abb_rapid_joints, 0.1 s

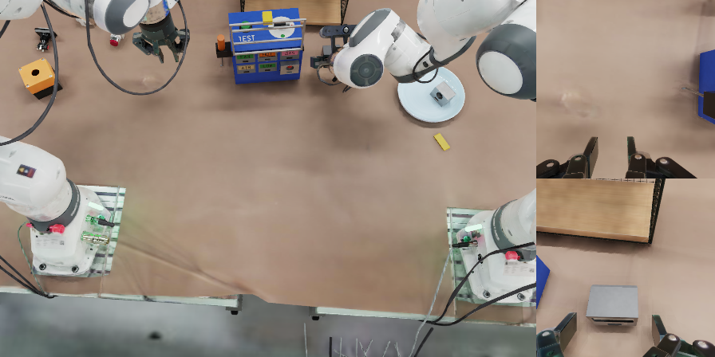R joints 51 32 -12 -118 -107 164 138, 493 -122 22, 64 8 -77, 13 -99 1, 77. L joints -13 -5 -16 -147 -4 143 -34, 390 309 142, 0 0 -100, 15 -99 0, 29. Camera -250 19 1061, 34 2 -94, 6 -100 0
T_ROB_R: MoveAbsJ [51.2,32.0,-11.7,-118.0,-106.8,163.9,138.1], vmax, fine, tool0;
T_ROB_R: g_MoveTo 77.4;
T_ROB_L: MoveAbsJ [-13.2,-4.7,-15.6,-146.8,-3.7,143.2,-34.2], vmax, fine, tool0;
T_ROB_L: g_MoveTo 29.4;

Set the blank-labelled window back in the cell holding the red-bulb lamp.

T_ROB_R: MoveAbsJ [51.2,31.9,-11.7,-118.1,-106.8,163.9,138.0], vmax, fine, tool0;
T_ROB_R: g_MoveTo 74.3;
T_ROB_L: g_MoveTo 29.6;
